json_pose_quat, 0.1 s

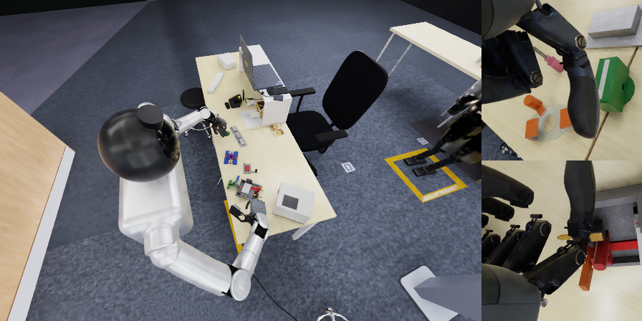R 322 -159 71, -31 13 -94, 40 92 0, 38, tips 22 90 51, 6 152 132, -22 87 78, -43 102 82, -63 120 75. L 341 431 91, -32 -11 -94, -92 -21 34, 30, tips 20 -59 62, 15 -136 137, -18 -101 59, -38 -117 63, -56 -130 67. Camera 177 -462 1081, 19 52 -83, 94 -34 0
{"right": {"position": [0.322, -0.159, 0.071], "rotation": [0.169, -0.199, -0.965, -0.032], "gripper": 0.038, "thumb": [0.022, 0.090, 0.051], "index": [0.006, 0.152, 0.132], "middle": [-0.022, 0.087, 0.078], "ring": [-0.043, 0.102, 0.082], "little": [-0.063, 0.120, 0.075]}, "left": {"position": [0.341, 0.431, 0.091], "rotation": [0.145, 0.771, -0.613, -0.094], "gripper": 0.030, "thumb": [0.020, -0.059, 0.062], "index": [0.015, -0.136, 0.137], "middle": [-0.018, -0.101, 0.059], "ring": [-0.038, -0.117, 0.063], "little": [-0.056, -0.130, 0.067]}}

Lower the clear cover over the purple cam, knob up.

{"right": {"rotation": [0.170, -0.198, -0.965, -0.032], "gripper": 0.040, "thumb": [0.022, 0.090, 0.050]}, "left": {"position": [0.340, 0.444, 0.095], "rotation": [0.147, 0.771, -0.611, -0.103], "gripper": 0.037, "index": [0.015, -0.136, 0.136]}}
